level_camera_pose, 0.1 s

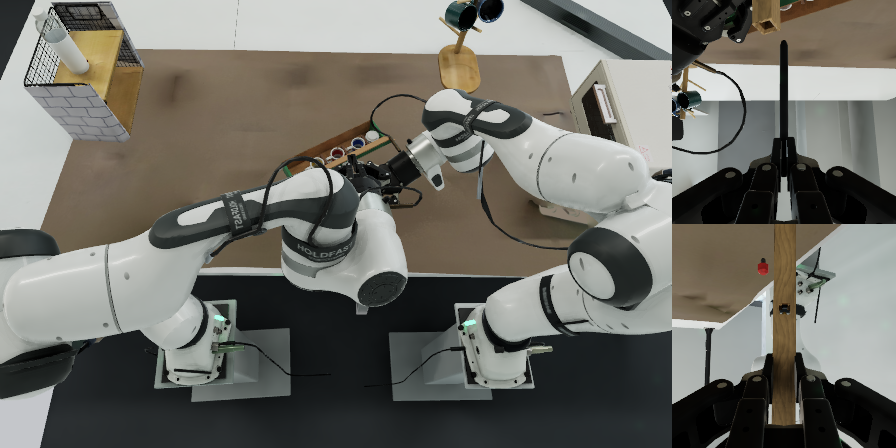R 51 889 450, -80 41 -43, 47 -1 -88, 18. L 32 700 445, -9 45 89, -100 -2 -9, 7. Camera 1079, 0 92 40, 100 0 0
R513722362420541457547499412018 L508675361491545589400498491007

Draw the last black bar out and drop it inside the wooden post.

R513723362421542456548499412000 L510675359495545589400501494000
